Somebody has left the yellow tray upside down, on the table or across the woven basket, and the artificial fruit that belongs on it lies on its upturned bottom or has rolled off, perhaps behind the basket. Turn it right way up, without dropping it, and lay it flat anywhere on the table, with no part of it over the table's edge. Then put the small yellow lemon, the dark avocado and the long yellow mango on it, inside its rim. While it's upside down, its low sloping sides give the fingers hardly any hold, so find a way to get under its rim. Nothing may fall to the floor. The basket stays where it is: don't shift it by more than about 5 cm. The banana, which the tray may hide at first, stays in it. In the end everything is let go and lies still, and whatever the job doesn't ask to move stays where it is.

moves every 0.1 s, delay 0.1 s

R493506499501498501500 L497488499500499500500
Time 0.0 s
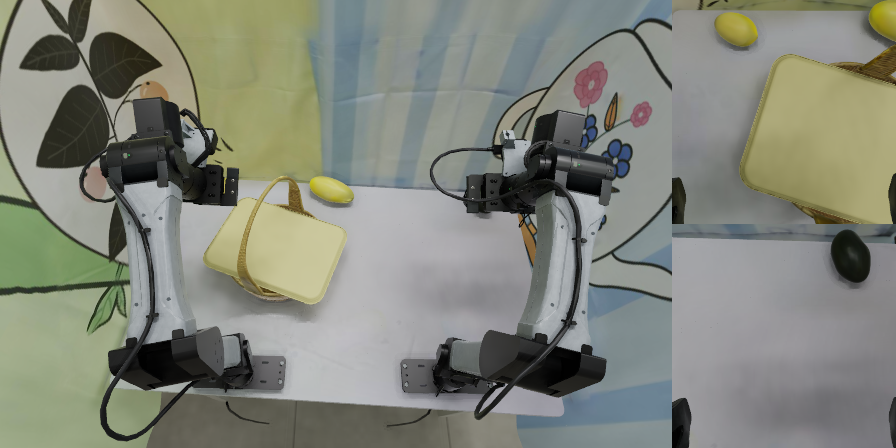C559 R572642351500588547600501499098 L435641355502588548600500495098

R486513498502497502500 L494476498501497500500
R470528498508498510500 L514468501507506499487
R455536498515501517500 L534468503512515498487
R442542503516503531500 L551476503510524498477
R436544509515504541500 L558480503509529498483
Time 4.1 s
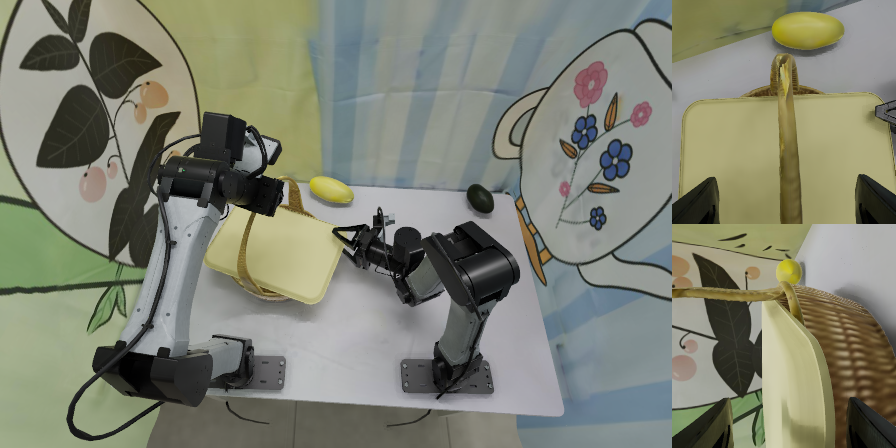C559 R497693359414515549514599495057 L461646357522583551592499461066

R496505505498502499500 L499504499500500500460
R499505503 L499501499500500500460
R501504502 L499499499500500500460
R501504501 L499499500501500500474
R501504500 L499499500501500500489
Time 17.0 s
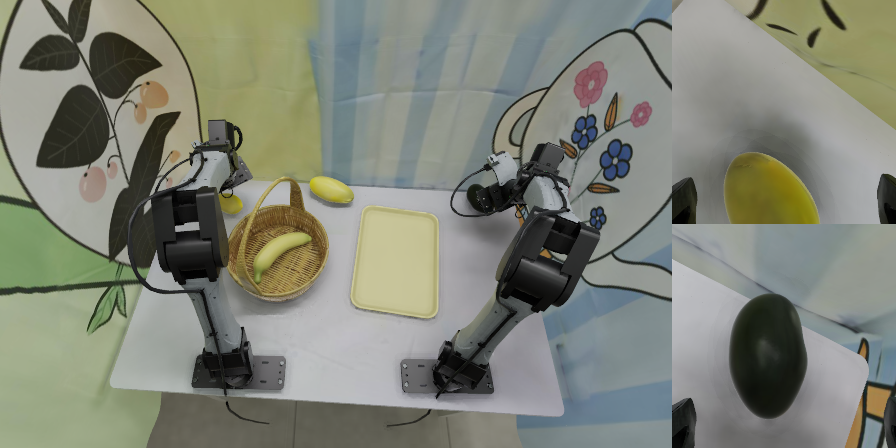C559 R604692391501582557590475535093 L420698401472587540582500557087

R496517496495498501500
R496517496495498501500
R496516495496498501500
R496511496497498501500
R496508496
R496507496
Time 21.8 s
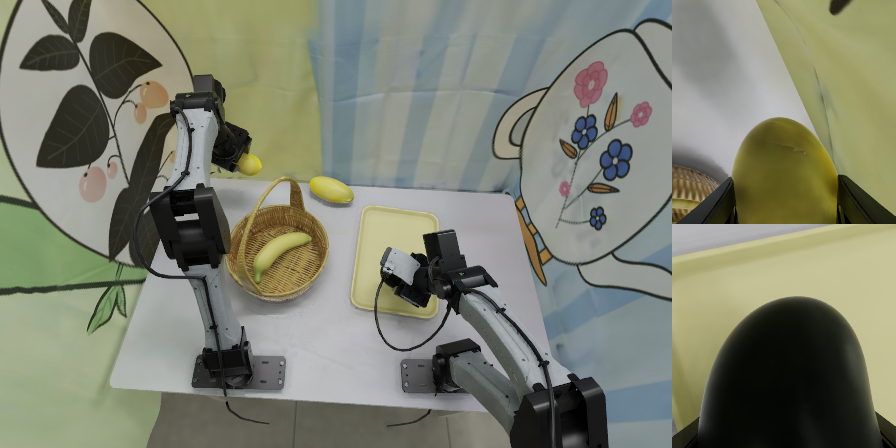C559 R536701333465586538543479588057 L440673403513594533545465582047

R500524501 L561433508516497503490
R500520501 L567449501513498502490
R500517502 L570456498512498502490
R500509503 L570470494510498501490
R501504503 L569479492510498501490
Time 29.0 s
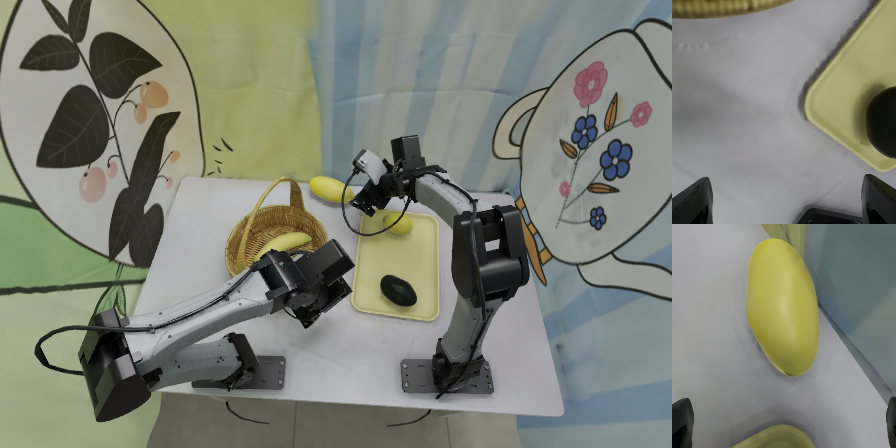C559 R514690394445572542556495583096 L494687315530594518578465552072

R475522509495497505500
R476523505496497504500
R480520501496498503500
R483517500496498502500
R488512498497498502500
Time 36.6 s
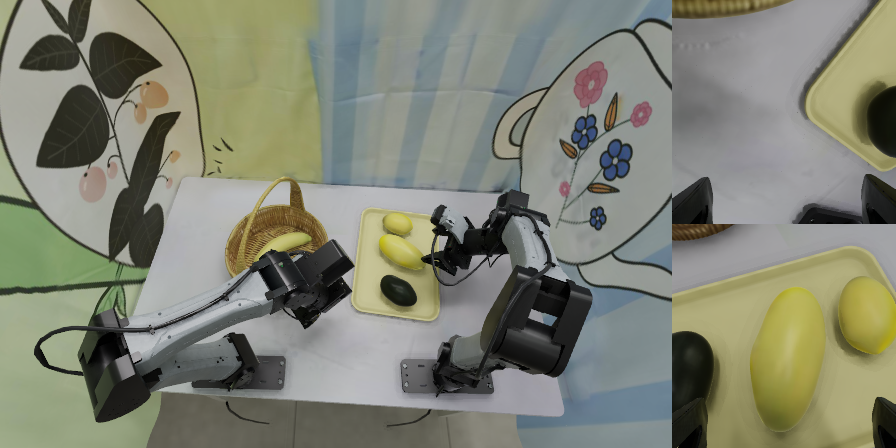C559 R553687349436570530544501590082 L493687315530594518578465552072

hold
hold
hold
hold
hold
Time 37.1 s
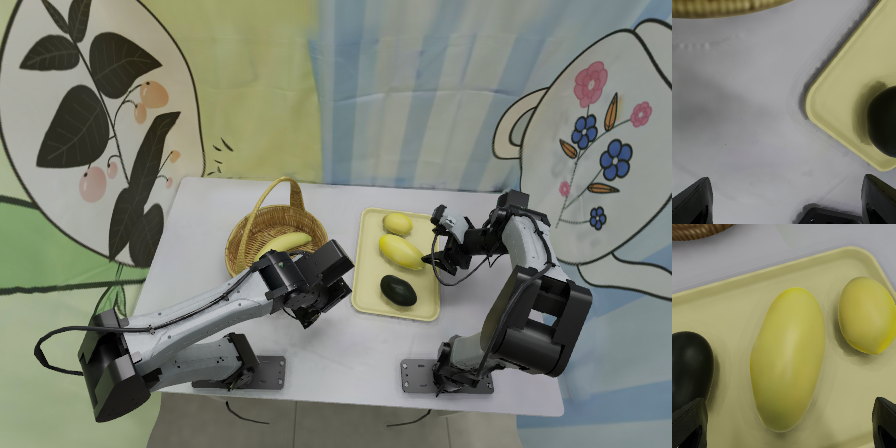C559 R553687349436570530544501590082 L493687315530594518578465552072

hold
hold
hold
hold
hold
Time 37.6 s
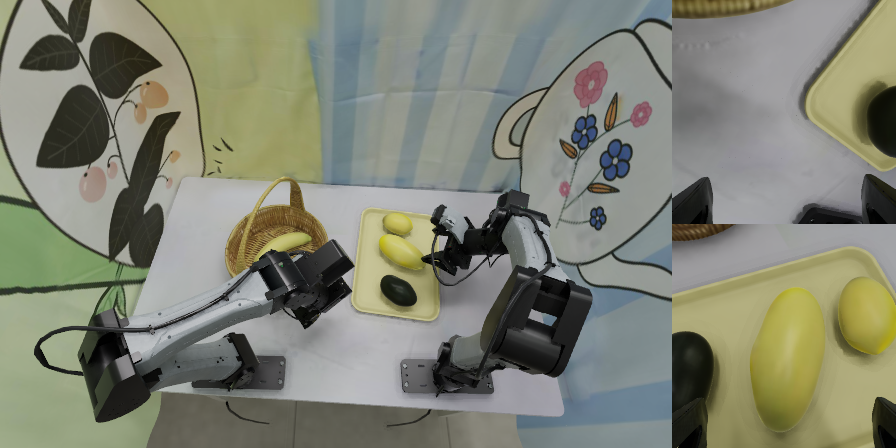C559 R553687349436570530544501590082 L493687315530594518578465552072

done
